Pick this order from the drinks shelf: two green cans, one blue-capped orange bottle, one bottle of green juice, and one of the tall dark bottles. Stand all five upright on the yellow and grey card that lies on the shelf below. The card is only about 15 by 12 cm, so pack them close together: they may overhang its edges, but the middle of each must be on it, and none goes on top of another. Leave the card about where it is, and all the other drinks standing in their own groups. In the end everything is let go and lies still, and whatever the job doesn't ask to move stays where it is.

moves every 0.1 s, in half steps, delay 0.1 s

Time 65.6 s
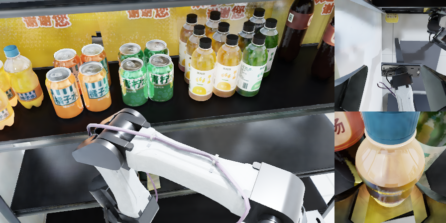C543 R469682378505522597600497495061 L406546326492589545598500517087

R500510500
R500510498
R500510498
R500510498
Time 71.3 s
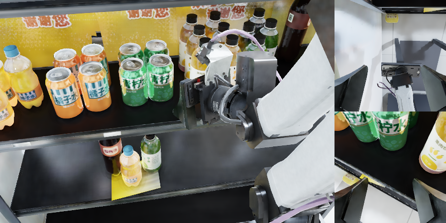C543 R507607371441533574580508560073 L406546326492589545598500517087

R476450541526496502500
R476452539526496502500
R481450536526496502500
R483448532526496502500
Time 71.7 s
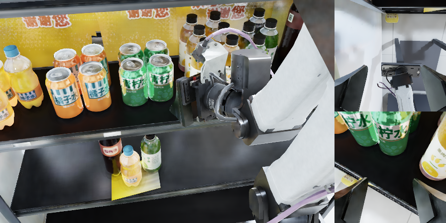C543 R505608374441532574579507560073 L406546326492589545598500517087

R486446528524496502500
R484448526524496502500
R484450524522496501500
R485452522522496501500
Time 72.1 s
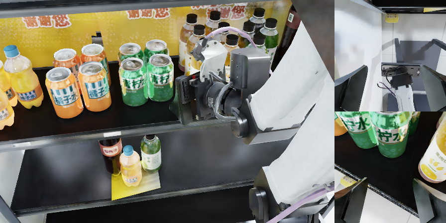C543 R505607375441531575579506561073 L406546326492589545598500517087

R489456521520498503500
R494466513516498502500
R497478508510498501500
R497486504506500501500
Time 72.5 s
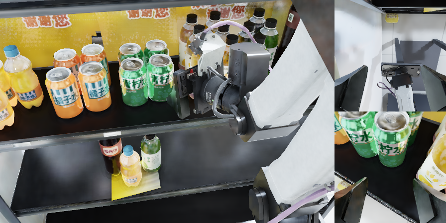C543 R504603377440525576579502562073 L406546326492589545598500517087

R500492502
hold
hold
hold
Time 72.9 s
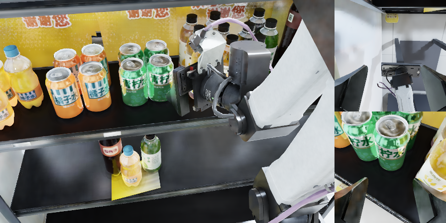C543 R503601378440523576579501562073 L406546326492589545598500517087

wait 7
R493490519506502503500
R486478540511504508500
R473490561509504507500
R464510567503502505500
R461526557498502502500
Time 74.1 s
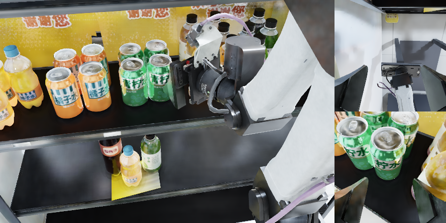C543 R501600384440519578579499561073 L406546326492589545598500517087

R465532547494502499500
R468530538494500499500
R472530538494502499500
R477530533494502499500
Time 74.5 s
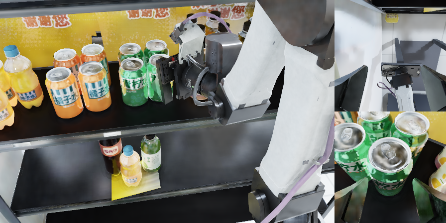C543 R494603391438521576577499564073 L406546326492589545598500517087

R480530527494502499500
R489524517494502499500
R497520510
R501518506
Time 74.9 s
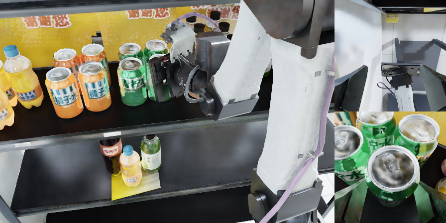C543 R490605394437522575576499565073 L406546326492589545598500517087

R501518504
R501518504
R501518504
R501518504494502501460
R501518504494502501460
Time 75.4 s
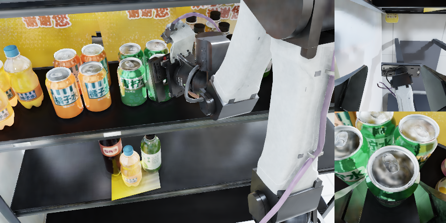C543 R490605394438522575577499564069 L406546326492589545598500517087

R500516502494500501460
R500516498494500501460
R501514496494498499460
R503502492494498499490
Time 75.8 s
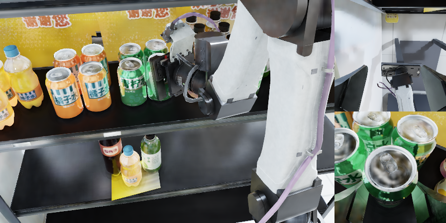C543 R490606395438521575577499564065 L406546326492589545598500517087

R503486492494498499490
R504474488494500499490
R504462484494498499490
R506462487
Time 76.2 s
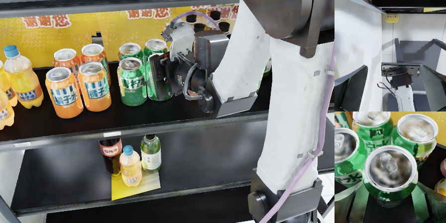C543 R490605394438524575577500564065 L406546326492589545598500517087

R503464492
R500464498506498503490
R500464500508498503490
R500462502510498503490
